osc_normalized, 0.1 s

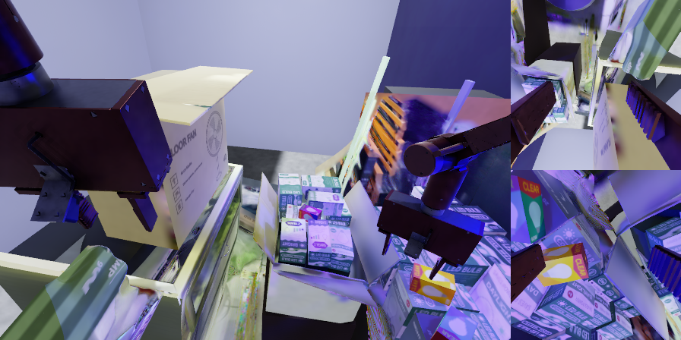R 514 -357 312, 5 -5 -100, 68 73 -1, 91. L 355 161 589, 26 -2 -97, 7 100 0, 68. Base. Camera 135 -1 781, 86 0 -51, 0 -100 0

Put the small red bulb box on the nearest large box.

[0.000, 0.000, 0.000, 0.000, 0.000, 0.000, -1.00, 0.000, 0.000, 0.000, 0.000, 0.000, 0.000, -0.48, 0.008, -0.001, 0.007]
